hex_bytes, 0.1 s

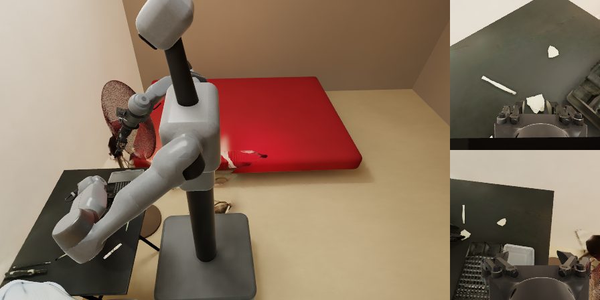R -544 946 979, -54 83 -14, -22 2 98, 89. L -605 1084 721, -39 88 26, 59 2 81, 45. Camera 1113, 0 69 72, 100 0 0

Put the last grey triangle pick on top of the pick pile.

8008008008008008000008C18788297EA7D37DF7A8
